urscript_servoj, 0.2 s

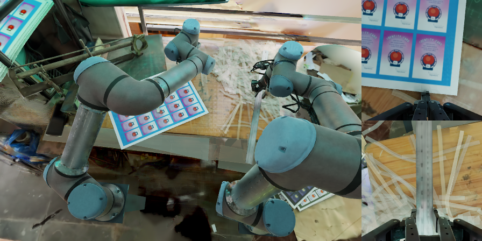R joints 74 -77 109 -122 -90 -3, 540 -345 104, -1 0 -100, 21 98 0, 30. L joints 57 -40 64 -113 -90 23, 725 18 13, -1 1 -100, 83 57 0, 0. Camera 17 9 965, 38 2 -92, 8 -100 1
servoj([1.2954, -1.3440, 1.9093, -2.1207, -1.5685, -0.0556]) # right
rq_move(167) # right
servoj([0.9967, -0.7021, 1.1236, -1.9730, -1.5623, 0.4035]) # left
rq_move(255) # left

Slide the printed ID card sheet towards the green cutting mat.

rq_move(254) # right
servoj([1.0309, -0.7254, 1.1606, -1.9910, -1.5614, 0.4377]) # left
